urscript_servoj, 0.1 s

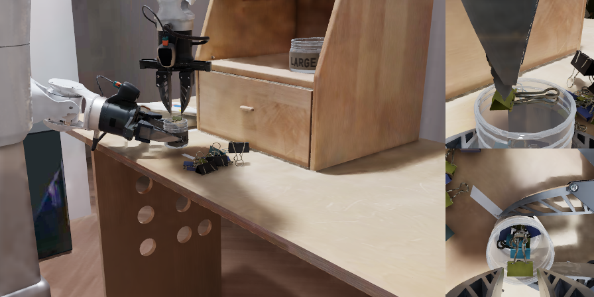R joints 17 -95 -43 -80 -21 -45 29, 388 78 87, 1 0 -100, -66 75 0, 22. L joints 112 -74 -85 -99 -4 -3 -36, 381 73 35, 69 -68 -26, -70 -71 0, 50. Camera -197 -792 323, 61 74 -29, 77 -64 -1
servoj([0.3020, -1.6613, -0.7571, -1.3962, -0.3644, -0.7839, 0.5080]) # right
rq_move(191) # right
servoj([1.9605, -1.2948, -1.4800, -1.7327, -0.0734, -0.0560, -0.6259]) # left
rq_move(111) # left

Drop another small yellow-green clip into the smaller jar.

servoj([0.3346, -1.5961, -0.7569, -1.4933, -0.4412, -0.7795, 0.4739]) # right
rq_move(169) # right
rq_move(229) # left
